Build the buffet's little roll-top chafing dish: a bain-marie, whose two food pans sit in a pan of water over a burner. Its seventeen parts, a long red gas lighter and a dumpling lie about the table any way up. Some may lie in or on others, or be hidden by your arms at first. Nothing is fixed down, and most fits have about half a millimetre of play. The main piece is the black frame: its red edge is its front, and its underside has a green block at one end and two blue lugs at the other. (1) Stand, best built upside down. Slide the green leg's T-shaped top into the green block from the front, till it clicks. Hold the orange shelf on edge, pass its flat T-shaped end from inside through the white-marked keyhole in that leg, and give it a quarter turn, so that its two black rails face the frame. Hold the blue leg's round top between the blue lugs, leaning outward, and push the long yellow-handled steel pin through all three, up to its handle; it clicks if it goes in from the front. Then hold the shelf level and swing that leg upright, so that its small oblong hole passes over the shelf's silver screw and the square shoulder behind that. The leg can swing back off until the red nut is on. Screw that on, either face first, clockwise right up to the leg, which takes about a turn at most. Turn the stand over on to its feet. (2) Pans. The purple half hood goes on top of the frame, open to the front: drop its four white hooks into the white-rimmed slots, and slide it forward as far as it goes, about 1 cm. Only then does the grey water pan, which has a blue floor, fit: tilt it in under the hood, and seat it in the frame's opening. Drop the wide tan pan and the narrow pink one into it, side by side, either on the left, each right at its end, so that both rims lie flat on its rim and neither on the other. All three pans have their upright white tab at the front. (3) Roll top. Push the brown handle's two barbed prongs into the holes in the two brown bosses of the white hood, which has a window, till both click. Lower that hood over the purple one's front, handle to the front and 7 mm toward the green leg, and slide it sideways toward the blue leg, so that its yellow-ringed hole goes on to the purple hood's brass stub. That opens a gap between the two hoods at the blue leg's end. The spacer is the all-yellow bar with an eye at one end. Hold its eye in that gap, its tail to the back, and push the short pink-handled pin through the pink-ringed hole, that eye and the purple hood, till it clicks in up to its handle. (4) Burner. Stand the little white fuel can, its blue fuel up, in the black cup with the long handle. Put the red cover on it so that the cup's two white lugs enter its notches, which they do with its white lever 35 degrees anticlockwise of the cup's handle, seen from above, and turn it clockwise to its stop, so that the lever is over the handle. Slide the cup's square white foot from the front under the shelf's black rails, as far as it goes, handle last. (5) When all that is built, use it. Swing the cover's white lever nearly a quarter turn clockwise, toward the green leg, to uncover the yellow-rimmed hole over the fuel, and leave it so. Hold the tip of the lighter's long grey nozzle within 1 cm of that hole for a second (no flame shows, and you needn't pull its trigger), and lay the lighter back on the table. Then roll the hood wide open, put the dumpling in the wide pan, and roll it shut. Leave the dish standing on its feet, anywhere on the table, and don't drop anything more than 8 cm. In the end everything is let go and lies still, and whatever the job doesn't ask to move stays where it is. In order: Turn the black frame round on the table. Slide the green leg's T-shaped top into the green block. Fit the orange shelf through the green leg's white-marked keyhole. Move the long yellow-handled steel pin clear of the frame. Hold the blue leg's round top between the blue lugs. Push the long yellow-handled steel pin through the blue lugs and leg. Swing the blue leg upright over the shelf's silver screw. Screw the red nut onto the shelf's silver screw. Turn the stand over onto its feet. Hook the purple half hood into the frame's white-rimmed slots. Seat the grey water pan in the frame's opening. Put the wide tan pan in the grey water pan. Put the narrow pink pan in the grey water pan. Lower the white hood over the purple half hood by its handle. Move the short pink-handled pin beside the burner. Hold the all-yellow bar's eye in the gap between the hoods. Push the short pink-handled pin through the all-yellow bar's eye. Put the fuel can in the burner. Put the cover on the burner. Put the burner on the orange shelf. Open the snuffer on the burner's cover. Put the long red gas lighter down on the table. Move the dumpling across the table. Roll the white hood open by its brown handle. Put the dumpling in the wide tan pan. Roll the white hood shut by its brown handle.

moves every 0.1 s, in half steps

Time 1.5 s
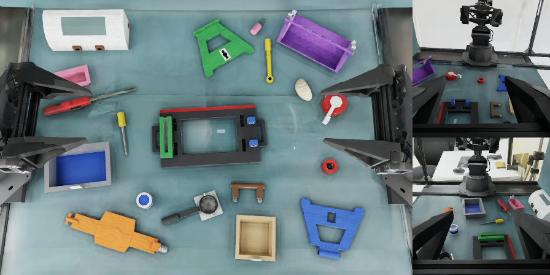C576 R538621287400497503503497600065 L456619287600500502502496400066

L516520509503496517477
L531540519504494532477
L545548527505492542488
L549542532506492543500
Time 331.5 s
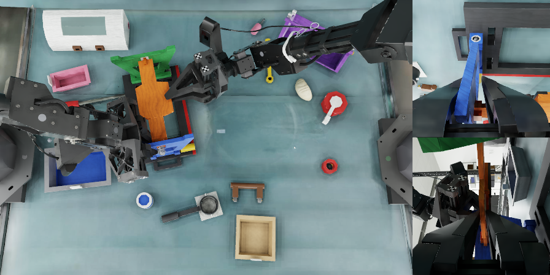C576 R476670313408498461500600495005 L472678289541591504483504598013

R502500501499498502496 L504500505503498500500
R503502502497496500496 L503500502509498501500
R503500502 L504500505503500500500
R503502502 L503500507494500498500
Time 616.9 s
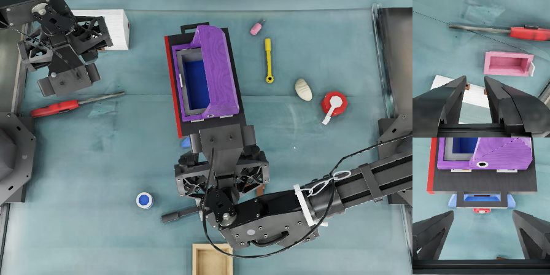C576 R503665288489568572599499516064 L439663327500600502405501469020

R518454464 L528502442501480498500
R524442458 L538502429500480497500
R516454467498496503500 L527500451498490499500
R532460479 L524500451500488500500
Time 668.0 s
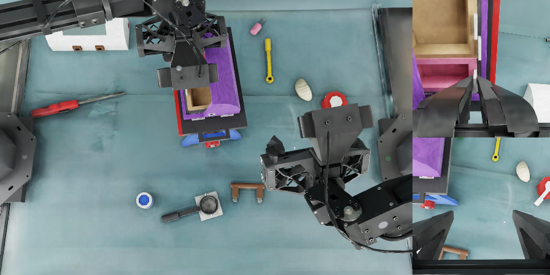C576 R535648289487569572598500517064 L488659327497600502401497489002

L491498513500500493498
L490500515501500491498
L491498513502500494498
L491502513
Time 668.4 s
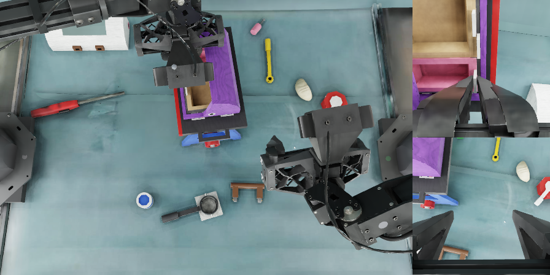C576 R535648289487569572598500517064 L488660329499600502400500490002

L491504509
L493504507
L493500507
L493498507
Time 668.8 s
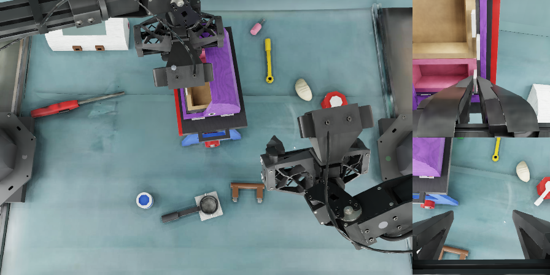C576 R535648289487569572598500517065 L488661329500600502400500490002

L493496507
L491498509
L493496507
L491498506
L493496507
L493498507
L493496507
L493496507
L493496507
L492498504
L493498507
L494498505
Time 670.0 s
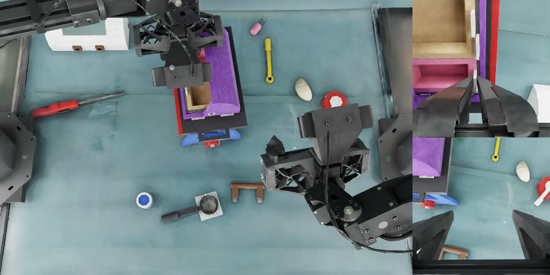C576 R535648289487569572598500517065 L487661329501600502400501490002

L494498505
L494498505
L494498505
L495496504
L494498505
L497498505
L497498505
L497498505
L497498505
L497498505500500500514
L496498502500500500510
L496498502500500500506
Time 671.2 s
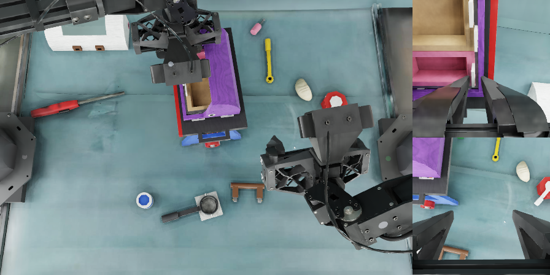C576 R535648289487569572598500517065 L486661331501600502401501489012

L502496494
L504498491
L504498491
L504498491
L504498491
L504498491
L504498491
L504498491
L504498491
L503498492
L503498492
L503498492
L503498492
L503498492
L503498492
L503500492
L502500494
L502500494
L503500495
L503500495
L502500497
L501500496
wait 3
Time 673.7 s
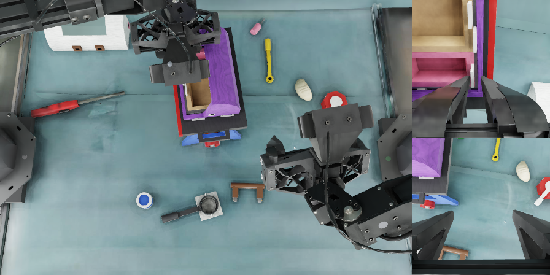C576 R535648289487569572598500517065 L486661330501600502401501490012

hold
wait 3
R521490519 L500480500
R544478535 L500460500
R554474545 L504446501
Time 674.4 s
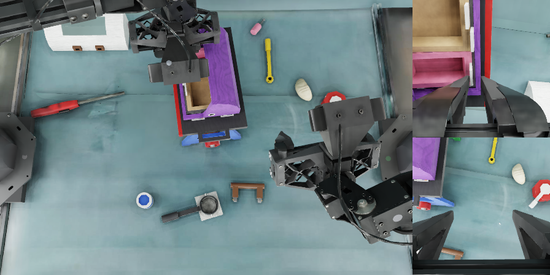C576 R539646291486569571598501518065 L486658330499600502400499490012

R558472553 L510442485502492497500
R562472558 L516444467502484497500
R560474557 L519448459502482497500
R560474554 L523454446502478497500
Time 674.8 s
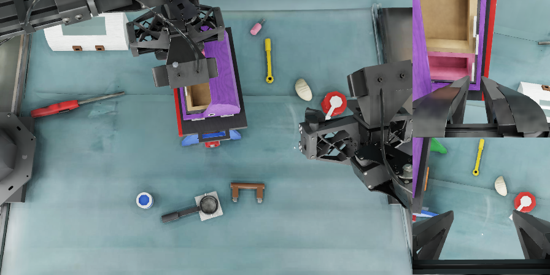C576 R549640300486569571598501518065 L487650324499600502402499481012

R561476555 L524458438502472497500
R558476553 L526464435501472496500
R560476554 L530468433501470496500
R561476555 L532472430502468497500
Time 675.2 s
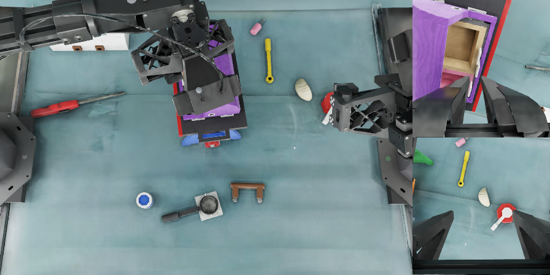C576 R559635308485569571598502519065 L491645312499600502407500463012

R559478551 L533474432502470497500
R538490534 L537486430501472498500
R516500516 L541498431501470498500
R503506507 L539502434500470500500
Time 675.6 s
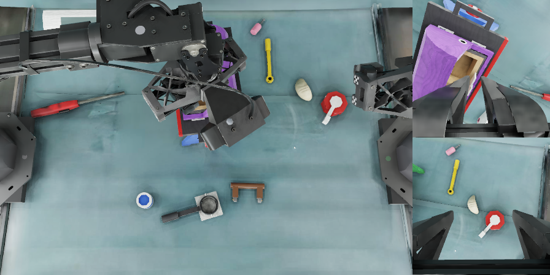C576 R565632313486569571598503518065 L496641299500600503416502446012

R502506504 L541506434500470500500
R500506503 L544512433500470500500
R499506504 L543514435501472498500
R499506504 L545524436501470498500
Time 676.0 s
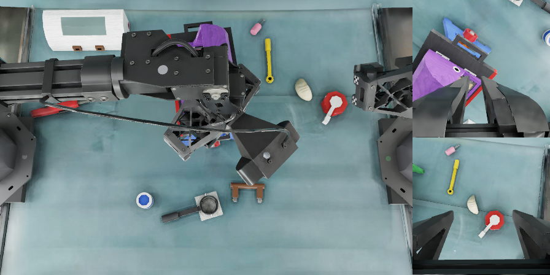C576 R565632313486569571598502518065 L502642287500600503428502431012

R500506503 L548530438501468498500
R500506503 L547532443500470500500
R500506503 L546542449500470500500
R499506504 L545552453501470498500
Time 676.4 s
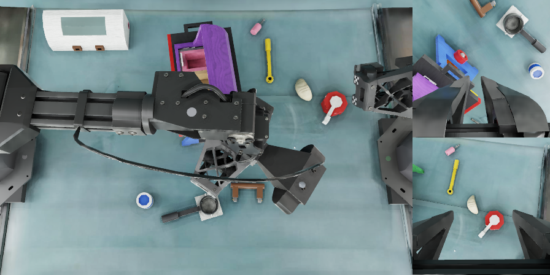C576 R565632313486569571598502518065 L509649277499600503442501418012

R499506504 L543554459501470498500
R499506504 L542562468501470498500
R499506504 L540570474501468498500
R499506504 L538568480502470497500
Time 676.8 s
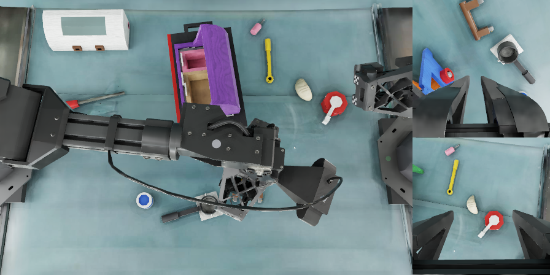C576 R565632313486569571598502517065 L514658271498600503457501410012

R500506503 L535570488502470497500
R500504503 L532572496501470496500
R500506503 L528570502501472496500
R500506503 L519550501501482498500
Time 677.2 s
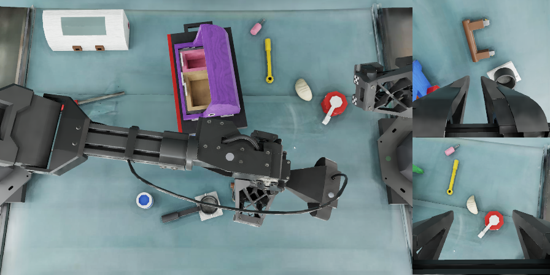C576 R565632313486569571598502517065 L519670269499600502475502403012

R499506502 L511548505502484501500
R499506502 L509546509502484501500
R499506502 L508542510503484500500
R498504503 L506540512502486501500
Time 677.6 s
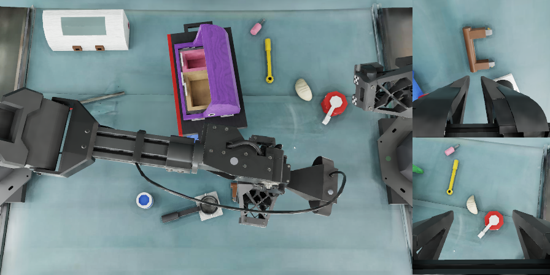C576 R565632313486569571598502517065 L521676269499600502483502402012

R498504503 L506536512502488501500
R500506503 L506530512502488501500
R500504503 L505528513502488501500
R500504503 L504528515502490501500
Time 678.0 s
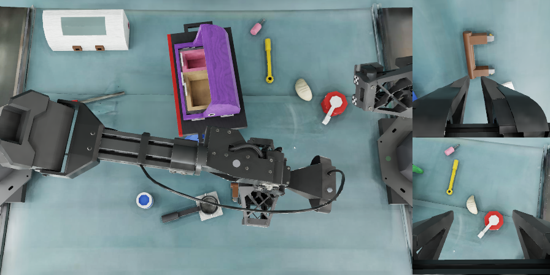C576 R565632313486569571598502518065 L521680269498600502488502401012

R498504503 L504526515501490498500
R498504503 L504524515502492501500
R499506502 L504516515502494501500
R500504503 L504512512
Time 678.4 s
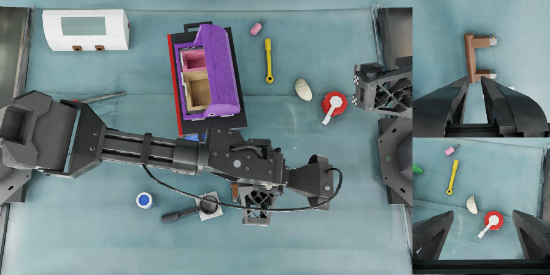C576 R565632313486569571598502518065 L521683270498600502490502401012

R500506503 L506504512
R499506502 L506504512
R498504503 L506504512
R500506503 L506504512
R500504503 L506504512
R498504503 L508502510
